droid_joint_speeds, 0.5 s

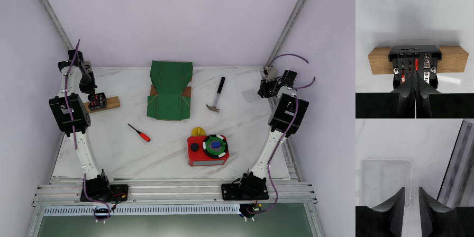R joints -27 135 100 -13 -33 -32, 545 -493 37, 74 24 -62, 31 -95 0, 22. L joints 14 131 122 -59 2 -1, 488 424 107, 36 6 -93, 25 -97 3, 0. Camera -184 -6 960, 51 -1 -86, -1 -100 0

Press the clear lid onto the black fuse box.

[0.00, 0.00, -0.01, 0.00, 0.00, 0.00, 0.74, 0.00, 0.02, 0.14, -0.12, 0.00, 0.00, 0.99]
